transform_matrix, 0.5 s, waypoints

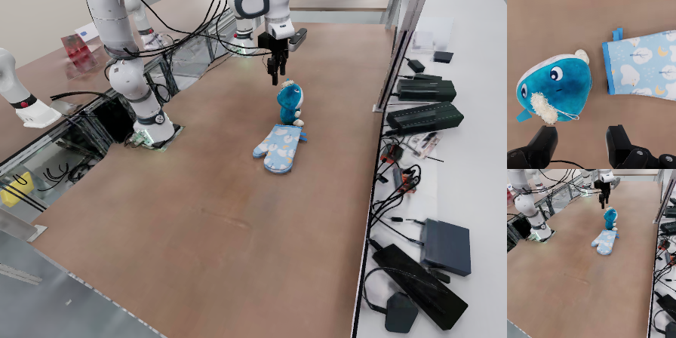R 553 265 242, 0 4 -100, -7 -100 -4, 51. Camera 879 -595 730, -34 56 -75, 91 41 -11
matrix: 0.997 -0.074 -0.005 0.553 -0.074 -0.997 0.037 0.265 -0.007 -0.037 -0.999 0.242; gripper: 0.051

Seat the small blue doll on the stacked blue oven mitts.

matrix: 0.947 0.323 -0.002 0.571 0.323 -0.947 0.004 0.328 0.000 -0.004 -1.000 0.235
